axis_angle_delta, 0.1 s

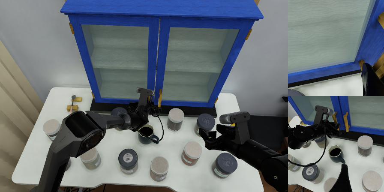R 214 -196 419, 72 40 -56, 35 -91 -21, 62. L 470 2 211, 82 -18 -54, -22 -98 0, 15. Camera -90 4 965, 62 2 -79, 4 -100 0

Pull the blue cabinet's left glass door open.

right position: 3.7 2.8 0.9; rotation: 0.71 -0.60 0.37 4.1; gripper: 5.4
left position: -4.0 0.7 -0.2; rotation: 0.02 0.37 0.93 1.5; gripper: 0.8
